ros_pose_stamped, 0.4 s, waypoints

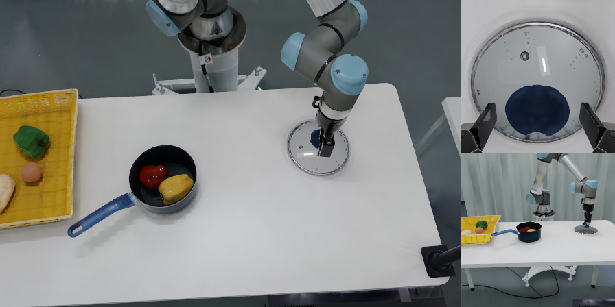R 272 499 46, -1 0 -100, -94 -34 1, 88. Camera 829 523 992, -39 -22 -90, -46 89 -2
pose: {position: {x: 0.2722, y: 0.4988, z: 0.0458}, orientation: {x: 0.819, y: -0.573, z: -0.003, w: 0.002}}
gripper: {position: 0.0880}

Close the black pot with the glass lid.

pose: {position: {x: 0.2722, y: 0.4989, z: 0.0420}, orientation: {x: 0.819, y: -0.574, z: -0.002, w: 0.002}}
gripper: {position: 0.0318}
